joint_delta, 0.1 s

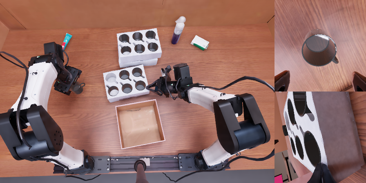R joints 15 105 47 5 -49 44, 339 -34 66, 20 83 -52, -11 -51 -85, 0. L joints 12 105 79 -58 0 -56, 353 321 101, 11 2 -99, 91 -39 10, 73. Camera 64 30 795, 33 -1 -94, -2 -100 0

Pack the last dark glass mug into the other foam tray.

R504503491499517508500 L507512508509497470501
